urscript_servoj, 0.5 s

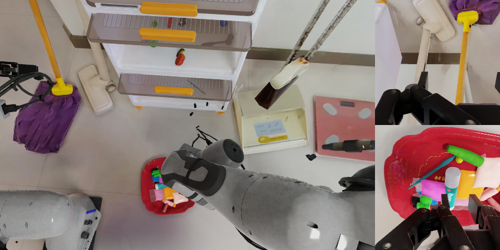R joints 125 8 -52 -153 100 157 -129, 132 32 59, -16 47 -87, -95 -31 1, 33. L joints 3 -64 7 -160 4 126 5, 350 440 404, 50 1 -86, -1 100 1, 89. Camera 30 -22 969, 33 2 -94, 7 -100 0
servoj([2.1896, 0.1379, -0.9062, -2.6745, 1.7434, 2.7470, -2.2600]) # right
rq_move(160) # right
servoj([0.0518, -1.1098, 0.1297, -2.7897, 0.0740, 2.2065, 0.0864]) # left
rq_move(1) # left

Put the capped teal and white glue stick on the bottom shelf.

servoj([2.1727, 0.3452, -0.8592, -2.5994, 1.8656, 2.6381, -2.2941]) # right
rq_move(0) # left
